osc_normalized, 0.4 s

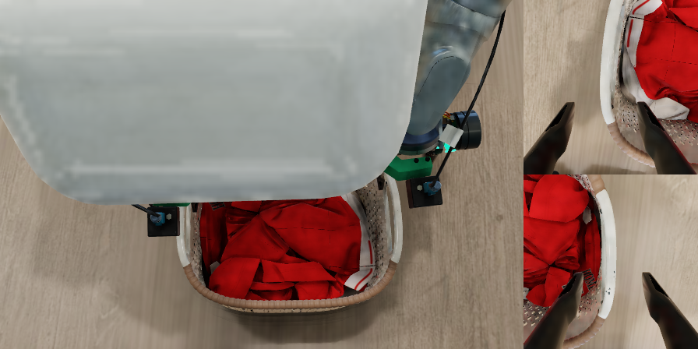R 94 -85 199, 28 1 -96, 5 -100 1, 41. L 56 195 202, 27 8 -96, 13 -99 -5, 41. Camera 338 28 966, -35 -1 -94, -2 100 0

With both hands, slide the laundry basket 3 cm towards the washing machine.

[-0.004, 0.011, -0.153, 0.002, 0.009, 0.009, -0.80, 0.007, 0.012, -0.141, -0.006, 0.067, 0.001, -0.78]
